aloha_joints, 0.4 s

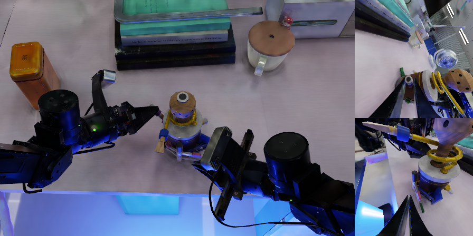R joints 37 83 22 32 -27 -14, 238 -34 64, 37 82 -45, 91 -41 0, 3. L joints -19 101 34 48 36 -44, 345 59 85, 49 -83 -28, -32 -47 82, 13. Camera 6 3 682, 48 1 -88, 0 -100 -1
[-0.325, 1.769, 0.588, 0.836, 0.623, -0.765, 0.15, 0.654, 1.447, 0.392, 0.563, -0.464, -0.243, 0.03]

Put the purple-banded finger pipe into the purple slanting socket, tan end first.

[-0.338, 1.775, 0.582, 0.852, 0.613, -0.771, 0.06, 0.654, 1.447, 0.392, 0.563, -0.464, -0.243, 0.02]
